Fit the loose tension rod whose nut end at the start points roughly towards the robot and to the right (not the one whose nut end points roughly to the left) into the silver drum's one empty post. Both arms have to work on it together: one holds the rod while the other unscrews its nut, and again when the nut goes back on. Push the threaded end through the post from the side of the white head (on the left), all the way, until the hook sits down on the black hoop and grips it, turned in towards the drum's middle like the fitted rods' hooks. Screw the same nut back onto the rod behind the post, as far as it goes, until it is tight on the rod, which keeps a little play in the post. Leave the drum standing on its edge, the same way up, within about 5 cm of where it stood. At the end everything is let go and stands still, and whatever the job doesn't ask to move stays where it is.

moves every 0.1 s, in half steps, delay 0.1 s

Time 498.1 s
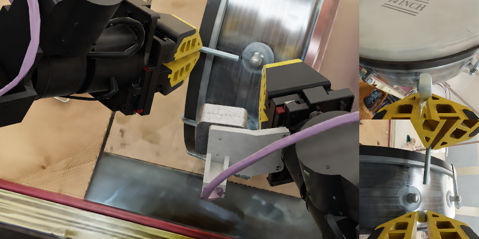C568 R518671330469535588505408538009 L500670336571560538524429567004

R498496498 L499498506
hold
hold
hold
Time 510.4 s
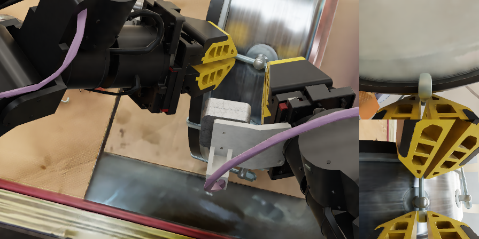C568 R519675333471534589507408537009 L509676337583551525523429566004

hold
R487502499498494500492 L510498490500504498496
R479504498498490500492 L519496484499506496496
R475504497496490501492 L519496484499506496496
R472504496495482497492 L519494486499506496496
R472502494492474493492 L517494486499506496496
R472502492497476505492 L519496484499506496496
R472506492503478516492 L519498484497506497496
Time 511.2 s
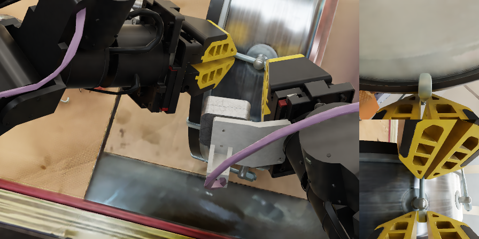C568 R519675334470536588506408539009 L509675337582551525523429566004

R471510490503494516492 L519498484497508497496
R469508490504506511492 L521498483497508497496
R470506494497506497492 L519496486499506496496
R471506496493498485492 L520496488499506494496
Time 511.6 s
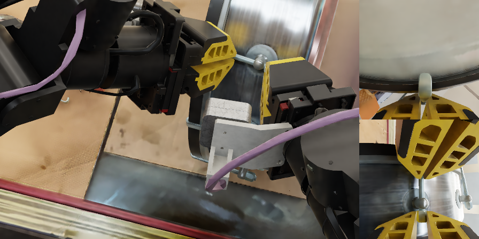C568 R519675333473533590510408537009 L509676336582551525524430567004

R474500495492480490492 L518496490499506494496
R474500495495466495492 L518496490501508496496
R472506492500466510492 L515498486499508496496
R467508491507472521492 L513498485499508496496
